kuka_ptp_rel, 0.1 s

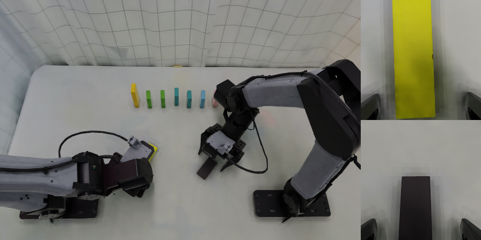R joints 32 103 48 -51 -41 -115, 123 -104 28, -53 44 -73, 63 77 1, 76. L joints -79 69 21 -22 -18 -44, 92 113 15, 37 -25 -89, -53 -85 2, 76. Camera -91 4 738, 43 -2 -90, -1 -100 2

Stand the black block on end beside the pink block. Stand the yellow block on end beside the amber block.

R: PTP_REL {A1 0.19, A2 0.40, A3 -0.31, A4 0.84, A5 -0.05, A6 0.23}
R: GRIP(76.5)
L: PTP_REL {A1 -0.02, A2 0.10, A3 0.09, A4 -0.09, A5 0.04, A6 -0.02}
L: GRIP(76.3)
